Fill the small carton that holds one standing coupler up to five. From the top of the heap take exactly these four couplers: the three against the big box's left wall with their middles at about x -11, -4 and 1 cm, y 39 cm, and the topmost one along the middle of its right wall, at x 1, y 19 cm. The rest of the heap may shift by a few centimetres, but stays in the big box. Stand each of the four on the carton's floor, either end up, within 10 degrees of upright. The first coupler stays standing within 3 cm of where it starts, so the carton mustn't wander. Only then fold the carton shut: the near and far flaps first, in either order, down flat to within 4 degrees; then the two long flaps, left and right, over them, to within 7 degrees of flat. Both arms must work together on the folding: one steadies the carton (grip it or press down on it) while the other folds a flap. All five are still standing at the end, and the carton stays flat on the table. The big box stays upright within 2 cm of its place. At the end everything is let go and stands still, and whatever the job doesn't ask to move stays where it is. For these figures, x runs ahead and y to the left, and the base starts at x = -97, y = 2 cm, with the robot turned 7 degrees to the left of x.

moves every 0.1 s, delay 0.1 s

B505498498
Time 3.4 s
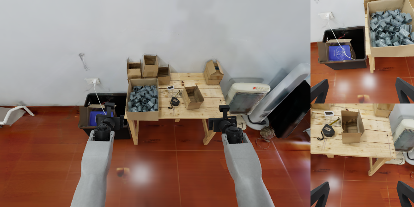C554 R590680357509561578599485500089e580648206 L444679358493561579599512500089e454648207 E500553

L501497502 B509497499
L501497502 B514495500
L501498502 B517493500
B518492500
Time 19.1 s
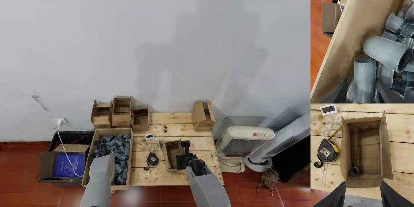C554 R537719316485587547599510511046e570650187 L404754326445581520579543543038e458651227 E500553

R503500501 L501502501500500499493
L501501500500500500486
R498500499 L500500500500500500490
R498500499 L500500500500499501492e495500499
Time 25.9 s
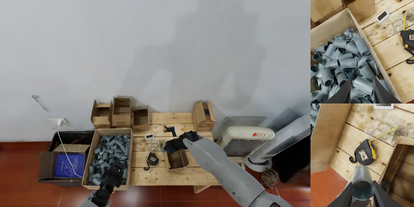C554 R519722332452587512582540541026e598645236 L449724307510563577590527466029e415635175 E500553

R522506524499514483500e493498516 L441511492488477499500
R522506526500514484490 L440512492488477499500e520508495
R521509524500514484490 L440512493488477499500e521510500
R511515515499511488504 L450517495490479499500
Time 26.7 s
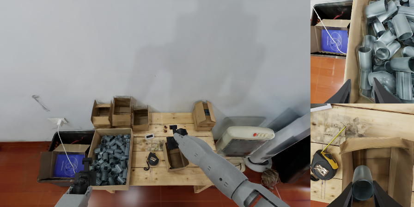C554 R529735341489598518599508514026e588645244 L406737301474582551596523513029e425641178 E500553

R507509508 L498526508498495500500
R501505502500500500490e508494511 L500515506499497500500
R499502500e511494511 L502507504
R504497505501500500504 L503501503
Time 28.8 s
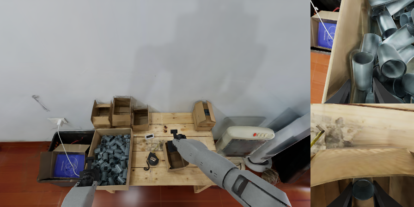C554 R532755344492597521599506512026e582641255 L404753306471583547596522519029e431646191 E500553

R497514500 L499505505
R498510499 L498504504
R499507500500500500504 L499504504
R500504501 L499502503
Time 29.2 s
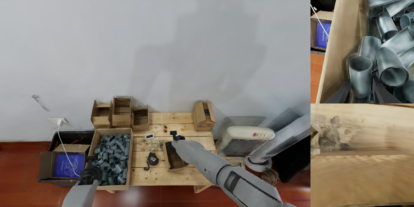C554 R532760345492597521599506512026e577640258 L404755308472583547596522519029e431647194 E500553

R500502500500500500490 L499501502
R499501500500500500514 L498501502
R499501500500500500510 L498501502
R499498500500500500507 L499500502501500500490
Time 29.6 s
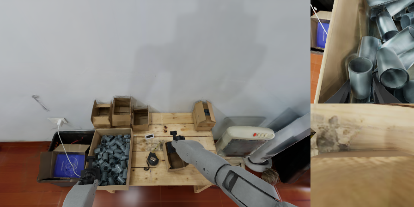C554 R532761345492598521599505512032e576640258 L404755308471583547596523519029e432647194 E500553

R499494500 L500500502501500500490
R500488499 L503497500501500500493
R501483497 L505492498501500500493
R505473495 L509483495500500500493
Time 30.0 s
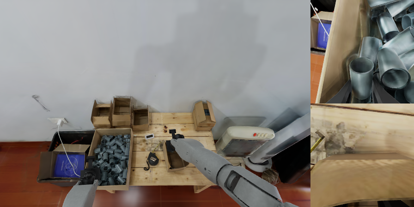C554 R530756347492597522599505513035e579640257 L404754308470583548595523519026e432647194 E500553

R507465493 L511477493
R508457493500499502500 L514471491500502500490
R508453492 L516466490
R502462487499495506508 L526461495501505500504
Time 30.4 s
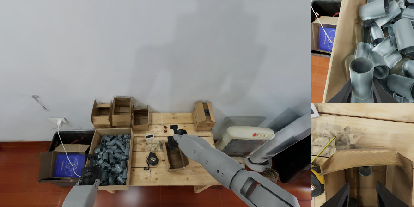C554 R532739346491597522599506513035e590641253 L410744308471582549596523517026e432645187 E500553

R494473482499490510508e542489497 L532459500502508501500
R490483478499487514505e544484505 L543468503502514503490
R493487481500485515500 L554479504503519503490
R495486488501485515500 L560488504503521503504
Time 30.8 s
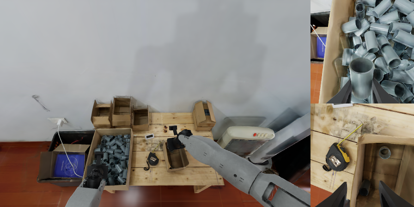C554 R526729336471594516593524528042e605638251 L426730309478581555597524504026e430643179 E500553

R492484490501485516500 L558489506504522504500
R488484488500485517500e525481515 L559490508504523504490
R487487484500485517500e520481516 L560491508504523504490e490500513
R489485487501485516500 L558486515506523504504e492502519
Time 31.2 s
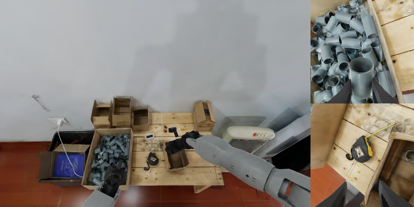C554 R520724329445583506575546547042e615631254 L454729307494579561592528473026e425641180 E500553

R489485490501485516500 L559486514506523504500
R488486488501485516500 L560488512505523504490
R488488487501485516500 L560489512505522504490
R488490486500487514500 L553489514505519503504
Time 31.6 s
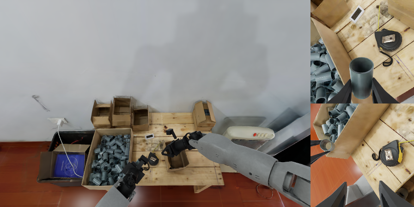C554 R513717323426566492549562561042e618627259 L480725310513575565577534446026e423642188 E500553

R490492488500489512500 L545490514504517503500
R491493494500493508500 L527494509503511502500
R494497498500497503500 L510496509502505502490
R498500500 L499498506
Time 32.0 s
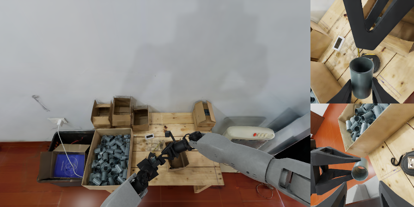C554 R509713318419555481530568566042e617626261 L498721314525572565564538433026e423644198 E500553

L497501501500500501504
R501502499 L497502498
L497502499
L497502499500500501490
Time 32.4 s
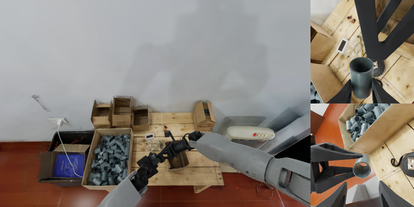C554 R509713318419555481530568567042e616626262 L498720316525571566563539433026e423644199 E500553

L497502499
L497501500500500501504
L498501500
hold
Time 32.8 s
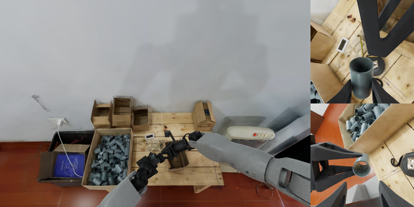C554 R509713318419555481530568567042e616626262 L498721316524572565563540433026e423644199 E500553

L500500500500500500490
hold
R497501500 L500500500500500500504
R493502499
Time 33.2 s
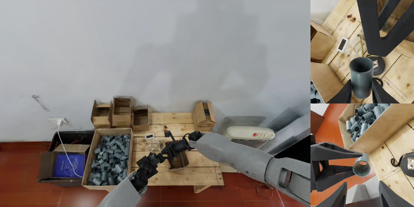C554 R509713318419555481530568567042e616626262 L497721316524572565563540433026e423644199 E500553

R487505498
R483507497 L500500500500500500490
R483509497
R484509495 L500500500500500500504
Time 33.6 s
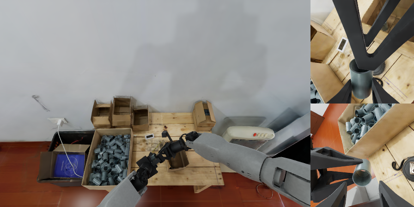C554 R504715318418554480529568567042e612628263 L497721316524572565563540433026e423644199 E500553

R490507496500500500492
R494505497500500500492
R498503498500500500481 L500500500500500500490
R500502499500500500486
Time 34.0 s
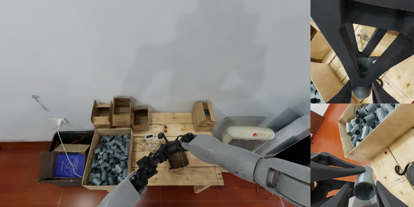C554 R501717318419555481530568567028e609629263 L497721316524572565563540433026e422644199 E500553

R500501498499500500491 L500500500500500500504
R500501498499500500492
R501501498499500500492 L500500500500500500514
L500500500500500500514
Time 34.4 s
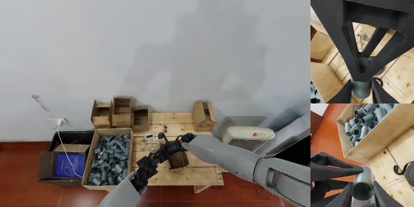C554 R501717318418555481530568567027e609629263 L497721316524572565563540433028e422644199 E500553

R502500500500501499490 L499496496500500500512
R503501501500502498490 L497492492
R510501505500506493490 L490488488500497498500
R516501509500509488490 L484487487500494497500
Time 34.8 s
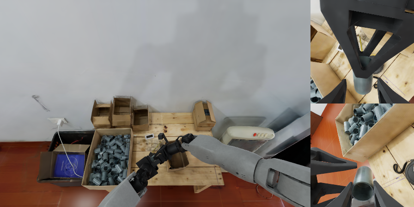C554 R501718317420557482533567567027e610629262 L497718314524571566563540433041e421643197 E500553

R523499512500512485490 L472494494499486494500
R526499514500514483490 L466501501498480490500
R525499511500514482490 L462507507498474487500
R524500509499513482490 L466509507498471484500
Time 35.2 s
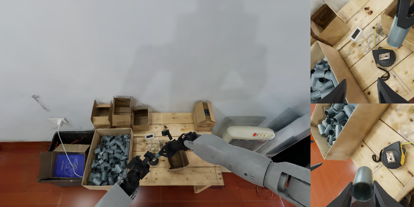C554 R511719324434575497560555559027e615629258 L482715315515569570580533450041e423642188 E500553

R523501508499513483490 L467511506498468483500
R522501510500513483490 L467511507498467482500
R521505509500513483490 L471510508498469483500
R509505502499507491490e499498505 L485507505499480488500
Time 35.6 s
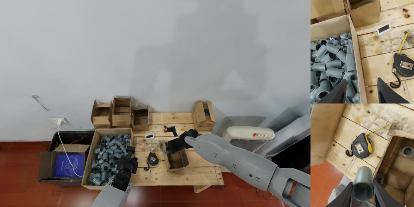C554 R522719330457590509583535544027e616631254 L465719319498569572599512491041e438646181 E500553

R507507502499508491490e498496510 L485506506499480489500
R509501509500506493490 L488504504499484491500
R516499521502509490490 L480504508500478489500
R510500513501506493490 L489504506500484491500
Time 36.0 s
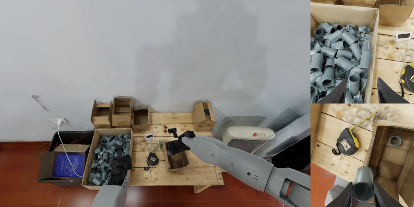C554 R526723330471595511591524534027e615631255 L456721320488571569598498519041e452648180 E500553

R511506509501508490490e493498511 L479506509499476487500
R515511508500510486490e490498512 L471505513499469484500
R519511515500512484490 L462506516499461481500e552506535
R512511519502509490490 L466506520500462480500e543505543
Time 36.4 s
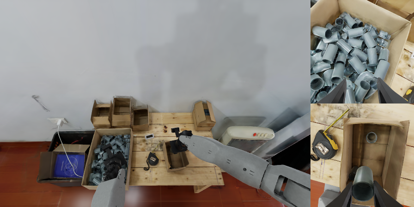C554 R534727333491599514597506522027e612632257 L442724322475575561583484553041e465650186 E500553

R504516512501505495490 L470505522501465480500
R501521504500502497490e488499510 L468504522501468483500
R500522501e490498510 L464505520500468484500e509501549
R500512504 L469506521500471485500e497501547
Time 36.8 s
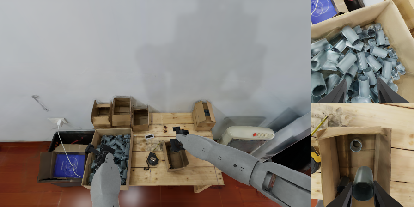C554 R536735336500599515599498515027e605633260 L425727327467583545539469586041e477651204 E500553

R500502509 L465504522501474487500
R500497509 L466511517500477490500
R499497505 L479519516500481490500
R500498503 L497528514500486491500e487497530
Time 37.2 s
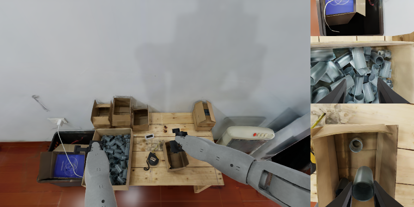C554 R536738337500599515599498515027e604633261 L410731332466588533500465594041e475651222 E500553

R500498503e503494508 L500532510500487493500e484497525
R500498503e504493509 L495528505499491496500
R500496506 L492523501499492497500
R502499503 L497510503500496498500
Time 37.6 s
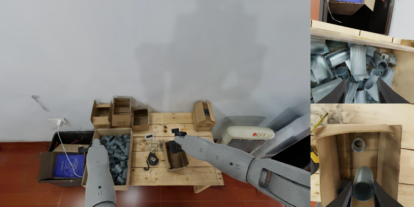C554 R535737338499599516599498515027e604632263 L409744336470591528481466592041e471649232 E500553

R501502498 L502503503e496500502
R501502497 L501499503
R501501498 L499499501
hold
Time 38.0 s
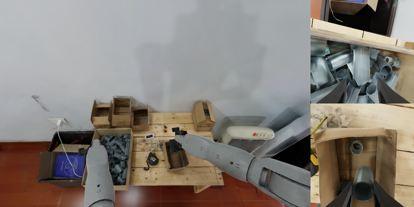C554 R536737338500599516599498515027e604631263 L410745336471592527480466592041e470649233 E500553

hold
hold
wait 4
R500505500 L500501501
R500509500501500501490 L499503501
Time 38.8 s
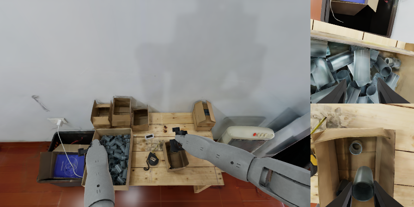C554 R536737338499599516599498515027e604631263 L410745336471592527479466592041e470649233 E500553

R501518499502499500490 L498507503
R499525497503498500490 L498511503
R498530496 L497511505e485500505
R498532497 L497511506e483500505
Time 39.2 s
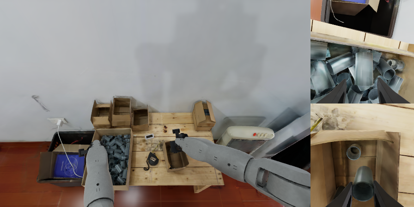C554 R537745339498598520599499516027e601632263 L410749336471592527478466592041e467649235 E500553

R499532497 L492510503
R498531497 L493509501
R497524497 L497507503
R497518497 L499506503
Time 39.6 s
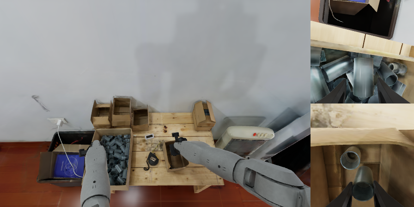C554 R537757339499598519599498516027e593634264 L408752337471592527479466592041e463648237 E500553

R497511497 L499504503
R499509497 L497504503
R498506497 L498503502501500500494e491500500
R499505497 L499502501501500500494e491501498
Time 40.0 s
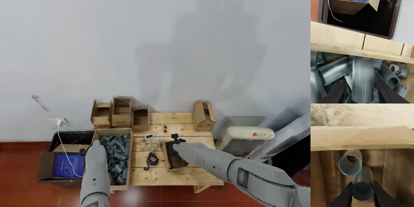C554 R537759339498598520599498516027e589635264 L408754338471592527479466592040e462648239 E500553

R498502497500500500514 L497500500500501500485
R499502497500500500509 L498500500500501500488
R499500497500500500506 L498500501500500500490
R500498497 L499500501501500500493
